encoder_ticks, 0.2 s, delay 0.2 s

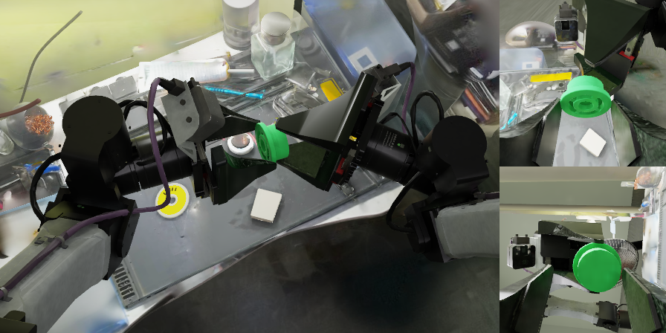R joints 9 107 34 78 -51 97, 352 -41 174, 50 86 6, -2 8 -100, 75. L joints -17 97 46 44 60 5, 349 -8 173, 22 -97 -6, -97 -22 3, 54. Camera 53 35 806, 39 -4 -92, -11 -99 0
2147,3271,2438,2940,1467,3154,75,1854,3155,2569,2554,2731,2099,54

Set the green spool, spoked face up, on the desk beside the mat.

2033,3162,2382,2789,1346,3045,75,1944,3026,2500,2386,2745,2176,43
